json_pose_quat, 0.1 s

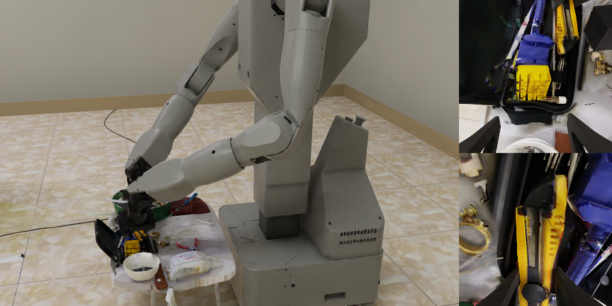R 515 -33 35, 5 3 -100, 94 34 6, 32. L 527 142 109, 10 -49 -87, -98 -22 1, 61. Base. Camera 554 1694 937, -20 -92 -34, -98 21 0
{"right": {"position": [0.515, -0.033, 0.035], "rotation": [0.014, 0.572, 0.820, 0.026], "gripper": 0.032}, "left": {"position": [0.527, 0.142, 0.109], "rotation": [0.167, 0.756, -0.601, 0.198], "gripper": 0.061}, "base": [0.000, 0.000, 0.000]}

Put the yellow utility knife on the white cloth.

{"right": {"rotation": [0.014, 0.573, 0.819, 0.025], "gripper": 0.024}, "left": {"position": [0.526, 0.142, 0.109], "gripper": 0.062}}
